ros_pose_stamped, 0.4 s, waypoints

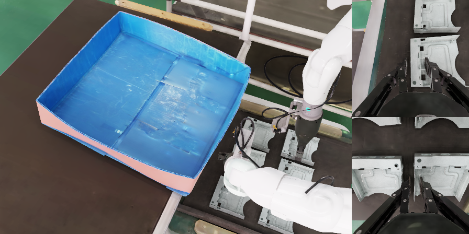R 326 -148 66, -9 5 -99, 0 -100 -5, 19. L 531 -51 76, 14 -61 -78, -99 -6 -13, 39. Camera 431 698 1239, 24 -57 -79, -92 -39 0
right_pose: {position: {x: 0.3263, y: -0.1482, z: 0.0659}, orientation: {x: -0.999, y: 0.000, z: 0.046, w: 0.023}}
right_gripper: {position: 0.0193}
left_pose: {position: {x: 0.5306, y: -0.0515, z: 0.0762}, orientation: {x: 0.674, y: -0.660, z: 0.279, w: 0.180}}
left_gripper: {position: 0.0393}

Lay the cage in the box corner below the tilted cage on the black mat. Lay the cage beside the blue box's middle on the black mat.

right_pose: {position: {x: 0.3263, y: -0.1480, z: 0.0660}, orientation: {x: -0.999, y: -0.002, z: 0.046, w: 0.023}}
right_gripper: {position: 0.0198}
left_pose: {position: {x: 0.5281, y: -0.0543, z: 0.0755}, orientation: {x: 0.673, y: -0.660, z: 0.280, w: 0.184}}
left_gripper: {position: 0.0394}
